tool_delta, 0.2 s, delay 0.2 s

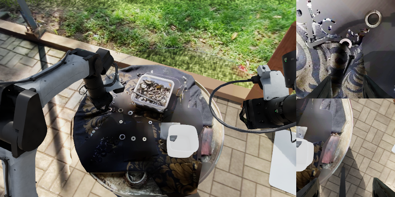R 277 438 241, -2 91 41, 100 -2 9, 59. L -181 642 394, 0 100 -3, 64 -2 -77, 36. Camera 696, 0 83 56, 100 0 0

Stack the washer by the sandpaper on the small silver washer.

R500500500500500500501 L503500516502501514501
